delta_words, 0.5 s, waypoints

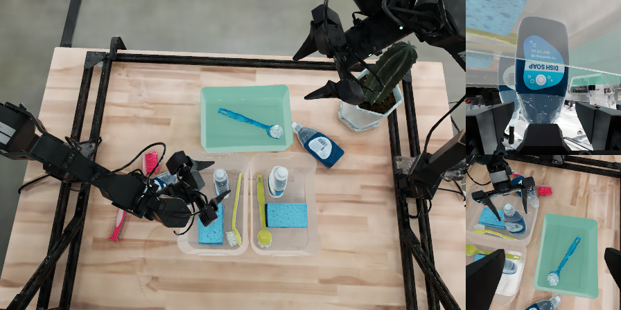R 136 575 335, -67 73 -13, -19 0 98, 79. L -34 826 197, 79 41 44, -49 1 87, 77. Camera 939, 0 95 30, 100 0 0

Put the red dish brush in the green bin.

R right 0 tipaway 0 open 1 L left 76 up 18 near 22 tipnear 20 ccw 3 tipleft 7 open 1
